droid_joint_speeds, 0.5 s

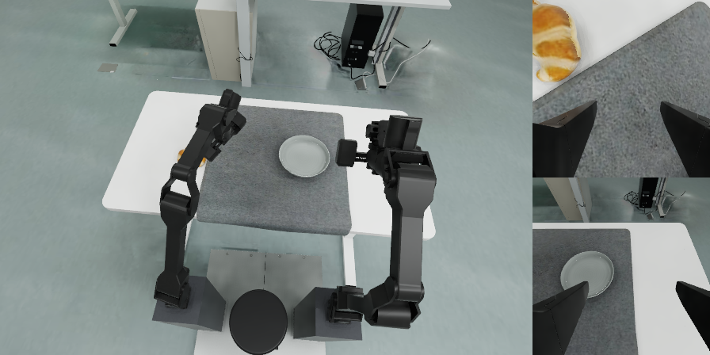R joints 0 79 105 -66 1 0, 347 -252 290, 77 -1 -64, -1 -100 0, 85. L joints -13 125 127 -70 -13 -68, 496 172 83, 39 14 -91, 79 -57 25, 61. Camera -103 -13 857, 51 2 -86, 8 -100 2

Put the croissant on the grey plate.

[0.00, 0.00, 0.00, 0.00, 0.00, 0.00, 0.01, 0.19, -0.02, 0.19, -0.42, -0.24, -0.88, 0.28]
